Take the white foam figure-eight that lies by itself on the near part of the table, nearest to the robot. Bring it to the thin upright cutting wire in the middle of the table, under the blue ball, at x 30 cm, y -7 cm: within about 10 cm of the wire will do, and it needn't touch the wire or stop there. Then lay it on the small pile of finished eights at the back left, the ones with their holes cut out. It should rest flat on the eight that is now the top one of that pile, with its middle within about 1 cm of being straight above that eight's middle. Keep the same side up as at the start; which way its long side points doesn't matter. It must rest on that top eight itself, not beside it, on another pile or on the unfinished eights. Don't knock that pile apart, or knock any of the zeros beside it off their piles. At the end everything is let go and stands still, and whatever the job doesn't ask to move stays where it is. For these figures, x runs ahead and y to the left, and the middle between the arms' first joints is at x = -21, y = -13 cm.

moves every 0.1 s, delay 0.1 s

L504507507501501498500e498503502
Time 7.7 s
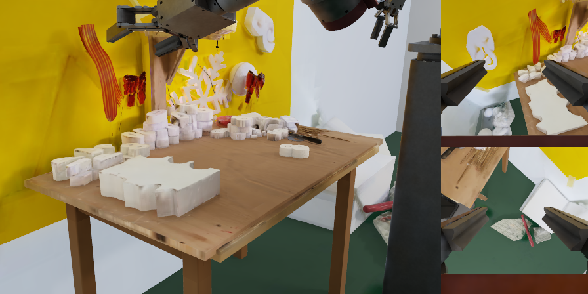C517 R619534618479596518504483598082e682494605 L457522447429535561570529565083e570484353

L517522532504503492500e493514510
L535541562506506485500e486525520
L557553589507510481500e480534530
L580557609505515479500e474538540
L599554616501520480500e469538549
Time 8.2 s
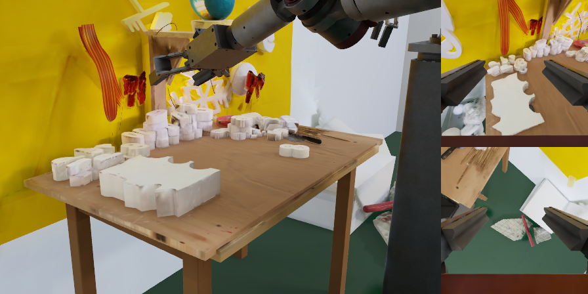C517 R619534618479596518504483598082e682494605 L477544473446547570581506558083e563493361

L611548610497523483500e466535555
L612541593493525489500e466528558
L599537569490524496500e467521558
L577534547488521501500e469513554
L554531529488518505500e474507548
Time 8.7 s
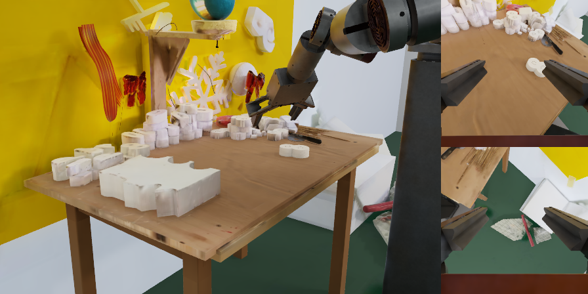C517 R619534618479596518504483598082e682494605 L531573517489567574597491522083e547508386

L531521518491513507500e481503537
L514509511495507505500e489501523
L506499508499503502500e496500510
L503495506
L503495505
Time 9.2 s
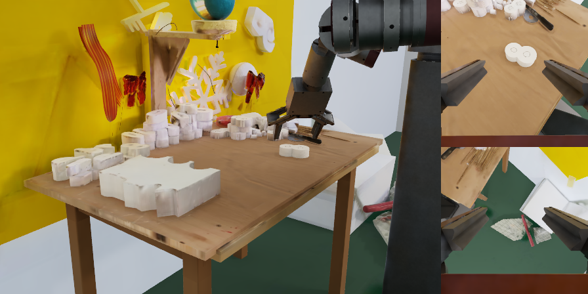C517 R619534618479596518504483598082e682494605 L542583522495576565600500507083e540510400

L503496504
L503496504
L502497503
L501498502
hold
hold
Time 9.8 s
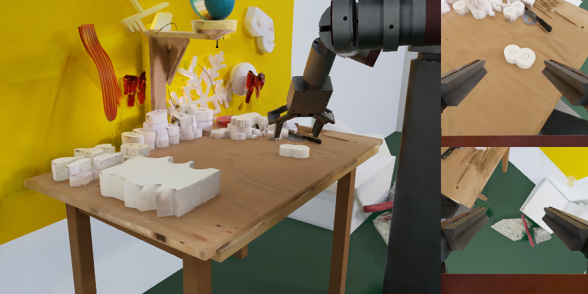C517 R619534618479596518504483598082e682494605 L542582522496575566600500507083e540510400

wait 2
L501502505500499500500
L502505510500497500500
L503506513500496500500
L504505514500496500500e490498519
L503503510e483500515
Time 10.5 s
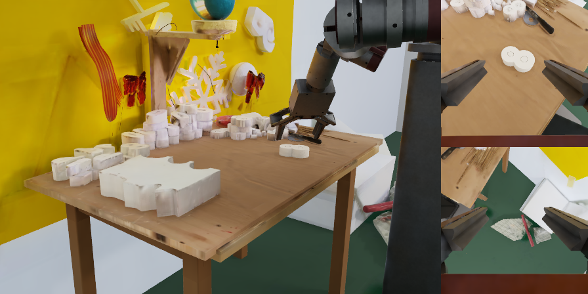C517 R619534618479596518504483598082e682494605 L545584527493575566599498512083e542509405

L499502512501500502500
L500505512500497501500
L502504511500497501500
L503503511500497500500e490496517
L503503510e486496518
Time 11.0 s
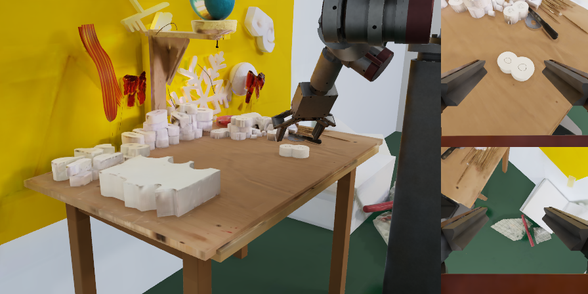C517 R619534618479596518504483598082e682494605 L545587532490575565598499517083e540508412

L497501508500500502500
L497503505
L499506504
L500506503e486498510
L500505503e484497510
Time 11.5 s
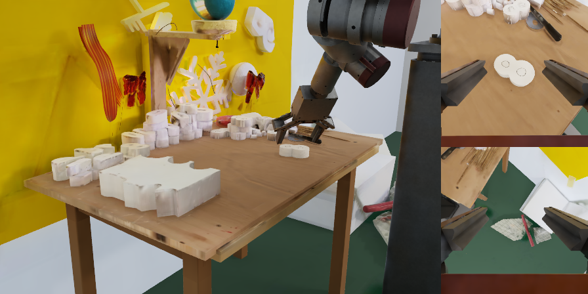C517 R619534618479596518504483598082e682494605 L546590535488575565598499519083e536506418

L495505503
L498504503
L499504502
L499504502e490497508
L500503502e489497509
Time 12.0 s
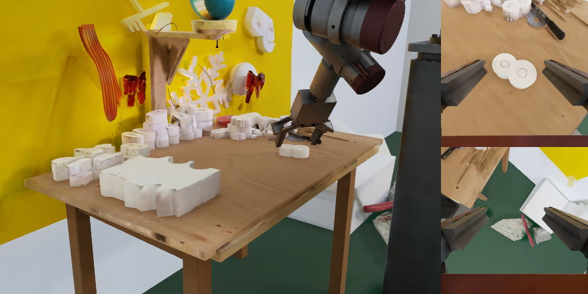C517 R619534618479596518504483598082e682494605 L545592536488575565598499519083e533506421

L496503502
L497503502
L499502502
L500502501
L500502501e492497507
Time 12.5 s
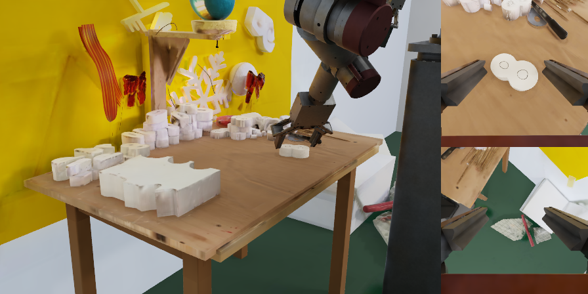C517 R619534618479596518504483598082e682494605 L544594537488575565598500519083e530504424

L500502501e490496509
L498502503
L498503502
L500502501
L499502501
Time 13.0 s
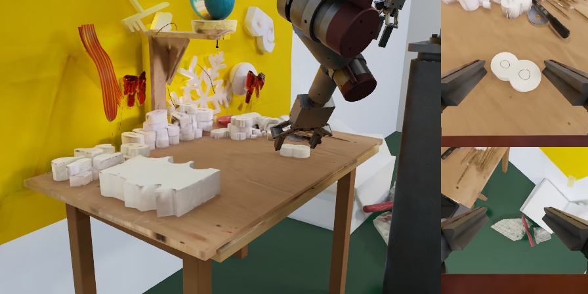C517 R619534618479596518504483598082e682494605 L544595537488575565598500519083e528503427

L499502502e495497507
L500502501e493496507
hold
hold
hold
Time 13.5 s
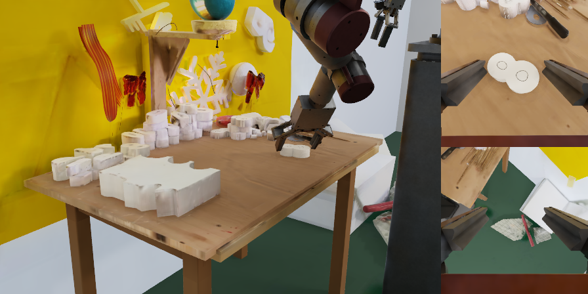C517 R619534618479596518504483598082e682494605 L545595538488575565598499519083e527502429

hold
L500500500500500500473
L500500500500500500473
L500500500500500500482
L500500500500500500490
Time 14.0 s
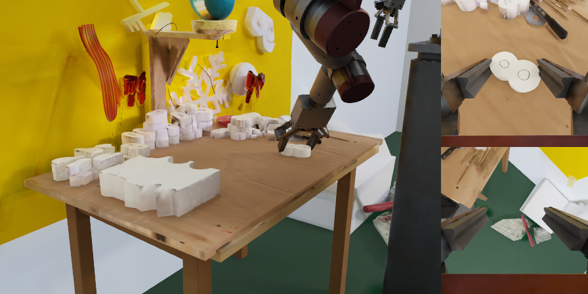C517 R619534618479596518504483598082e682494605 L545595538488575565598499518067e527502429

L500500500500500500490
L500500500500500500490
L499492500
L498484500
L489474499
L482465498
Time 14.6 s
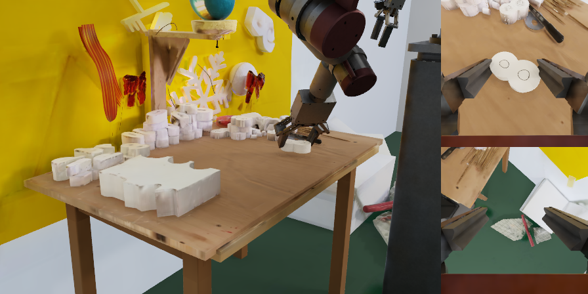C517 R619534618479596518504483598082e682494605 L544590538488575565598499518067e525503428

L486479498
L494496499e491498501
Le496498503
L498499501
hold
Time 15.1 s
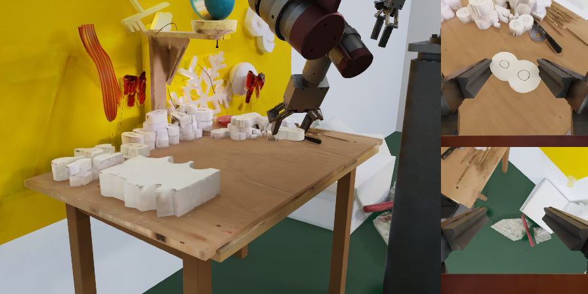C517 R619534618479596518504483598082e682494605 L540583538488575565598499519067e517502426

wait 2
L489504498e493500497
L459510495498501500490e476499490
L426510493497502500490e459497482
L405500495499501500490e450493477
L409490496502500500490e454490477
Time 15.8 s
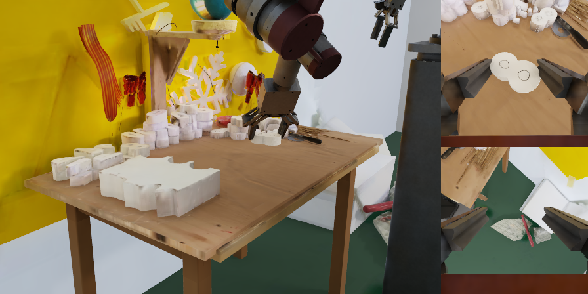C517 R619534618479596518504483598082e682494605 L520586536490577563599500515067e507502422

L438487498503499500490e469492483
L472493499e487496493
L494498500
hold
hold
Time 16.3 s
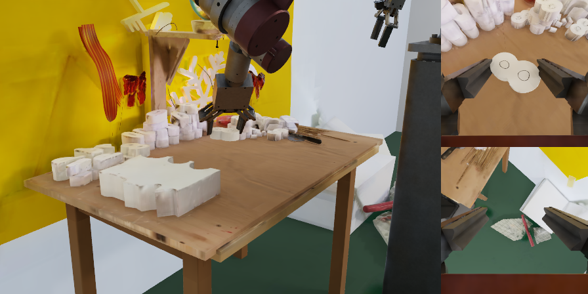C517 R619534618479596518504483598082e682494605 L498583535489575565599500516067e496499414

hold
L485498489500493499490e500503490
L447492461500477499490e502510467
L413487431499465500490e505514449
L423490433499471501490e506510456
L465497465499487501490e503504478
L494501491
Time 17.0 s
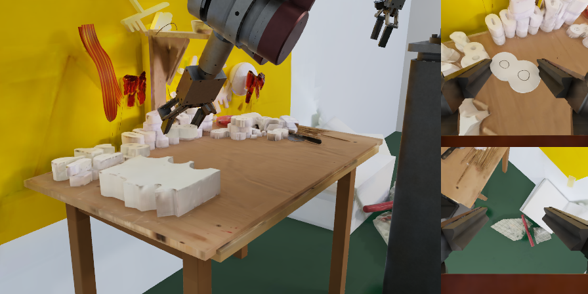C517 R619534618479596518504483598082e682494605 L469576513464574556585500553067e496502400

hold
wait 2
L486505503e493496504
L453511508498501500490e478487513
L423506512499501500490e468480519
L427494512502498500490e473481515
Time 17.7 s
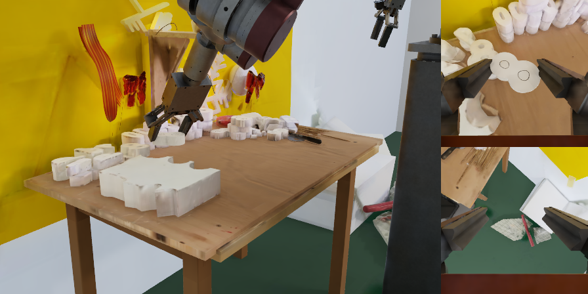C517 R619534618479596518504483598082e682494605 L458581514466576555585500552067e493500401

L463492507503498500490e487491507
L491496502
hold
hold
hold
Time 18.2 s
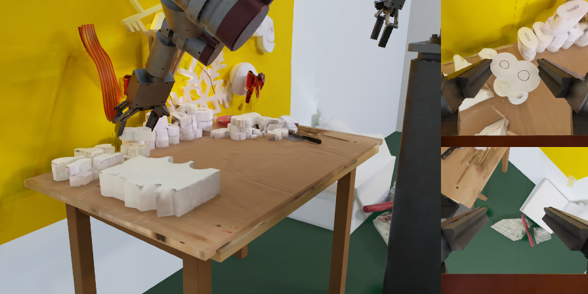C517 R619534618479596518504483598082e682494605 L443578516464574556584499554067e486496405

L500502500
L501504499
L501503500
L500504500499500500490
L500503500
L501502500
